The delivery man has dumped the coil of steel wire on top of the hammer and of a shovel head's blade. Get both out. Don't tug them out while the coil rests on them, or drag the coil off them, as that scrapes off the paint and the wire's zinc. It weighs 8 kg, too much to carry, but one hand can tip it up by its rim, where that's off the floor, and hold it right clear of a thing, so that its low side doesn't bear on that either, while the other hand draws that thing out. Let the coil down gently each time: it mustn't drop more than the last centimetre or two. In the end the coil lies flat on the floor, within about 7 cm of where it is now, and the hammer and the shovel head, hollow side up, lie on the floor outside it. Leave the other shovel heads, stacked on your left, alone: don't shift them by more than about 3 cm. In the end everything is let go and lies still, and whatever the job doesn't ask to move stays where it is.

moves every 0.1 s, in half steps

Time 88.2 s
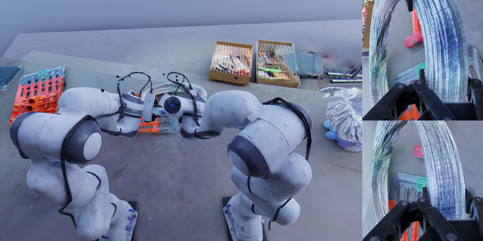C556 R496728421508583555519553417048e551610312 L467731423559572538485555418048e420610314

R487490506497494505490 L505480525502494497490
R491490518497492508490 L512476534503492495490
R494490527498490511490 L517474540504490493490
R500490538497488512490 L523470546505490492490
R505486551498484515490 L530466553506488490490
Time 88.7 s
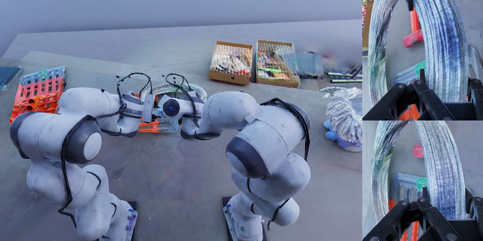C556 R495729420509582557519555418048e551610312 L466732422558572538484555418048e421610314

R511482561495482518490 L538458560506486487490
R516478575493482522490 L547450568507486485490
R522476585493482522490 L553446574508484484490
R525476592493482522490 L555444578508484484490
R527476595496482521490 L559442578509486482490
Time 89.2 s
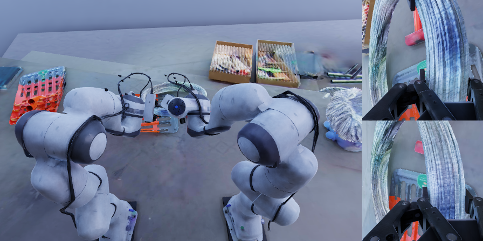C556 R496729422503582557520555419048e558610318 L467733423558571540487556418048e423610315

R500500500500500500490 L500500500500500500490
R500500500 L500500500
R497496498 L496498500
R494490498 L492496502
R495488504 L492494505500494496490
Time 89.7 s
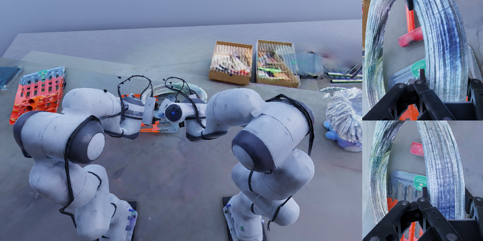C556 R495731418507581558519556420048e553610314 L466735420558573538483556419048e422610314

R491486499497496505490 L495492508500494496490
R491484506495494504490 L495488511500492496490
R492482512494492506490 L498486515500492496490
R491480506490490508490 L492486512499490494490
R487478501489488510490 L488486507500490493490
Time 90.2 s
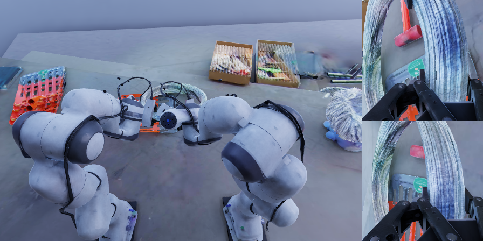C556 R494733415512577562518560422048e547611310 L465737418557574537480556419048e422610314

R486474496484486511490 L485488502500488493490
R484468492480484513490 L482486498499488490490
R481464485477484518490 L477484495499486490490
R479470477478486519490 L473488490499488490490
R481466481478484517490e494496435 L475488491499486490490e451496488
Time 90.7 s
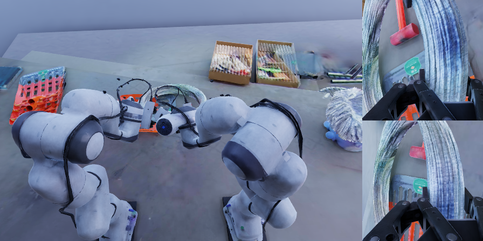C556 R493735413515575565519562424048e546611311 L463739417556575536478556420049e421610314

R489462495476480523490e704500616 L487480501500484486490
R500500500500500500490 L500500500500500500490
R500500500500500500490 L500500500
L493500496
R502496504 L488500490
